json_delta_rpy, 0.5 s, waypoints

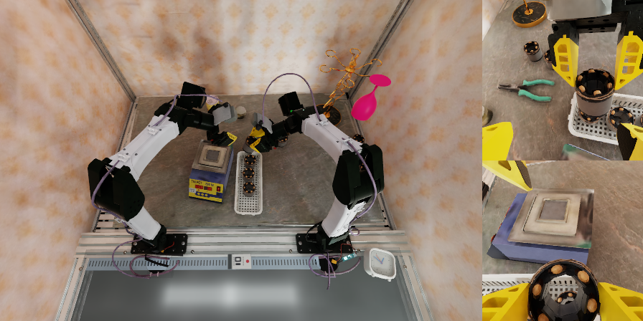R 338 -44 189, -3 83 -55, 100 -2 -10, 48. L 357 34 243, 21 -79 -58, -98 -15 -14, 78. Camera -115 3 852, 49 0 -87, 0 -100 0

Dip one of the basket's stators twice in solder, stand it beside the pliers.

{"right": {"position": {"x": 3.4, "y": 5.2, "z": 22.0}, "rotation": {"roll": 3.0, "pitch": -4.0, "yaw": 1.7}, "grip": 0.04}, "left": {"position": {"x": -12.2, "y": -4.3, "z": -22.8}, "rotation": {"roll": 2.2, "pitch": 4.8, "yaw": -2.0}}}
